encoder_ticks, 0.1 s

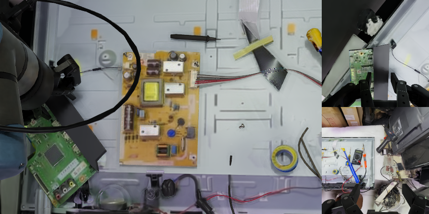R joints -72 -54 -112 -79 83 15, 371 -364 433, 45 -2 -89, 1 -100 2, 88. L joints -76 -107 -114 -51 90 -25, 531 307 79, 0 1 -100, 64 -77 0, 46. Camera 317 -42 995, 22 19 -96, 4 -98 -18
1225,1429,772,1148,2987,2219,88,1187,835,752,1468,3076,1759,46

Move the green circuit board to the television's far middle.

1225,1429,772,1148,2987,2219,88,1187,833,750,1471,3076,1760,46
